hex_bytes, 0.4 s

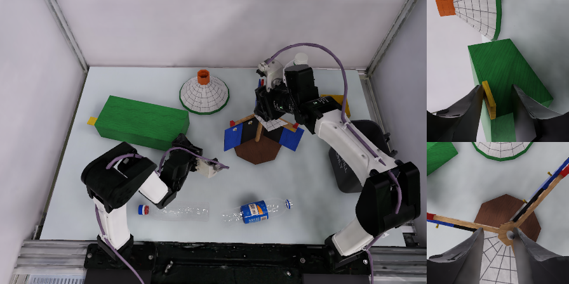R 138 766 576, -53 59 62, 77 2 64, 36. L -103 918 550, 29 32 90, -6 95 -32, 30. Camera 983, -1 86 51, 100 1 0

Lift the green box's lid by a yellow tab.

81581E4BE7FC7F48369BC8A38107945D7A586B8B27
